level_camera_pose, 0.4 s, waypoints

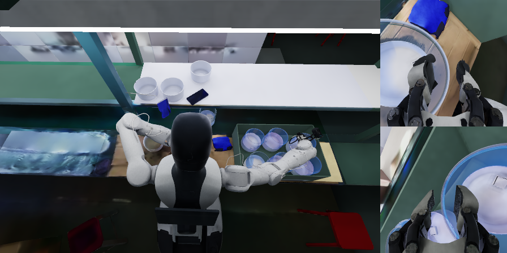R 836 1148 558, 39 57 73, 54 49 -68, 33. L 58 1161 491, 80 59 10, 42 -44 -79, 33. Camera 1356, -1 87 49, 100 1 0
R709787390539557573554549432033 L514790373580559510542456421033

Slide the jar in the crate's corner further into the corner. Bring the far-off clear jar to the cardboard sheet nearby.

R709782388539556573555550433034 L512784374580559510542456421034
